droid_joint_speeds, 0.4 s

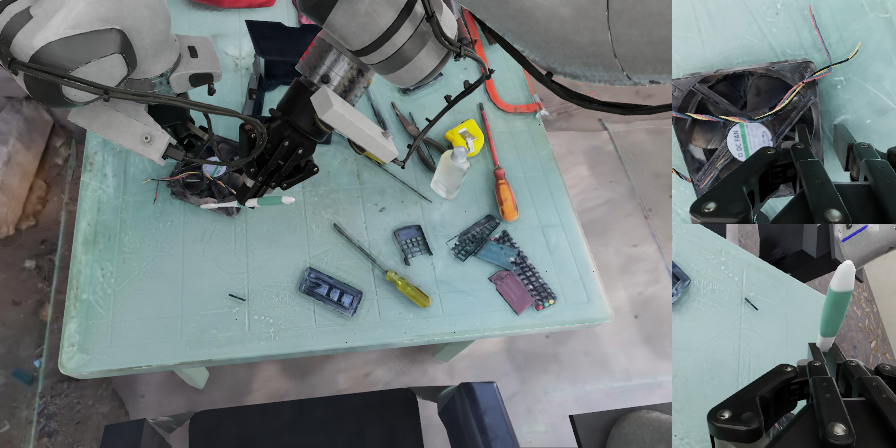R joints 47 34 -12 -100 67 107 -16, 390 55 142, -53 62 -57, 2 68 73, 11. L joints 7 38 -39 -111 35 136 -20, 533 167 43, 0 1 -100, 55 84 0, 28. Camera 80 14 704, 42 -11 -90, -12 -99 7

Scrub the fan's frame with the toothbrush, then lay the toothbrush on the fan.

[-0.05, -0.01, 0.05, 0.00, -0.02, 0.02, 0.01, 1.00, 0.00, 0.00, 0.00, 0.00, 0.00, 0.00, 0.00, 0.68]
